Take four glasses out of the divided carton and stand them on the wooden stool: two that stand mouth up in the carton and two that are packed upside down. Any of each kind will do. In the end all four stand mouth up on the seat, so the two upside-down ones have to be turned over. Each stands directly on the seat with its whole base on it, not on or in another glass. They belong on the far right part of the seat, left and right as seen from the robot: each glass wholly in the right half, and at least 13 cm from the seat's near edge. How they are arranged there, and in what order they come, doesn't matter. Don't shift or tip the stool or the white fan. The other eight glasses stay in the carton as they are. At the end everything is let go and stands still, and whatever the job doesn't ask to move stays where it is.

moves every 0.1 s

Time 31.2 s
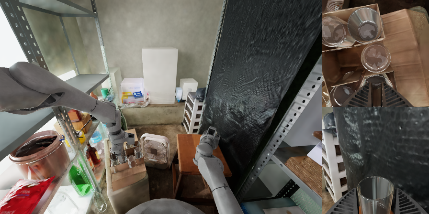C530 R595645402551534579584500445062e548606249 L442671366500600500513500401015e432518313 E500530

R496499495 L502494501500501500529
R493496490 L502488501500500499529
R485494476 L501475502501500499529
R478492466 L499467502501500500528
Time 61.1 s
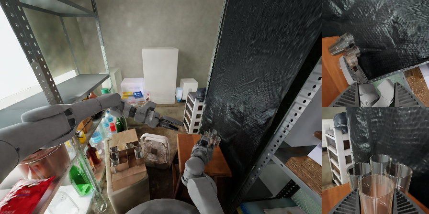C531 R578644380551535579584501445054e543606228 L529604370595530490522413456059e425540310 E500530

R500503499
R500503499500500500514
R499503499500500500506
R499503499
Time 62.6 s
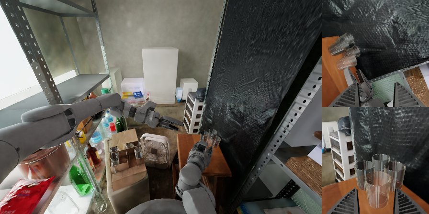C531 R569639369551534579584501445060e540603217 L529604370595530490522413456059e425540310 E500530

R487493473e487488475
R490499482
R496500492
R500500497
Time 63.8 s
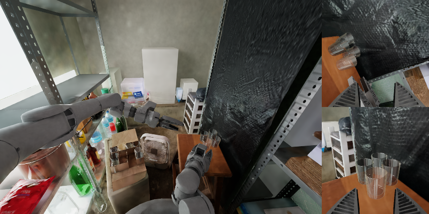C531 R566637363551535579584501445060e537600211 L529604370595530490522413456059e425540310 E500530

hold
hold
hold
hold
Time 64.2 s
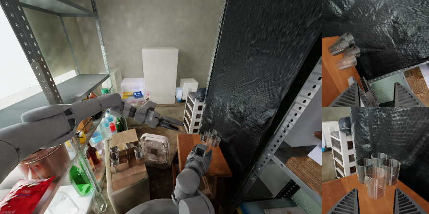C531 R566637363551535579584501445060e537600211 L529604370595530490522413456059e425540310 E500530

hold
hold
hold
hold
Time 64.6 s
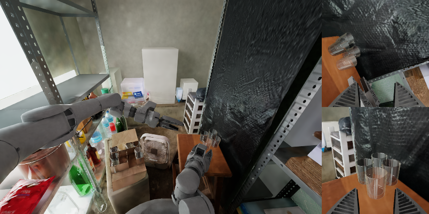C531 R566637363551535579584501445060e537600211 L529604370595530490522413456059e425540310 E500530

done
